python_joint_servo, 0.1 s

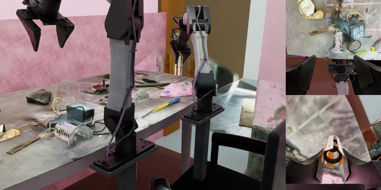R joints -47 127 116 -48 -9 -13, 373 -602 114, 46 -26 -85, -51 -86 -2, 38. L joints 12 85 110 -86 5 10, 274 281 309, 49 2 -87, 1 -100 -2, 87. Camera -558 813 443, 62 -73 -30, -76 -65 0
right.servo_j([-0.823, 2.218, 2.025, -0.835, -0.160, -0.234])
right.gripper.move(0.038)
left.servo_j([0.208, 1.479, 1.921, -1.509, 0.079, 0.182])
left.gripper.move(0.087)

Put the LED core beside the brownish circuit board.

right.servo_j([-0.738, 1.982, 1.850, -0.882, -0.153, -0.216])
right.gripper.move(0.000)
